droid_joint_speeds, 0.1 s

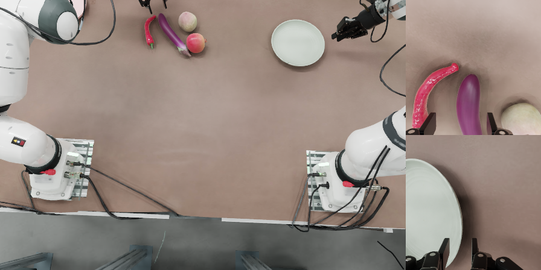R joints -1 20 -11 -124 41 129 -42, 528 -540 82, 0 47 -88, -1 -88 -47, 30. L joints -16 57 -10 -59 -8 101 -48, 633 194 82, -30 -14 -94, 45 -89 -1, 62. Camera -178 -19 1064, 27 1 -96, 4 -100 1

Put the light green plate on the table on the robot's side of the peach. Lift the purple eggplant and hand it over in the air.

[-0.01, -0.01, 0.01, -0.01, -0.01, 0.01, 0.01, 0.66, 0.00, 0.00, 0.01, 0.00, -0.01, 0.00, 0.00, 0.30]
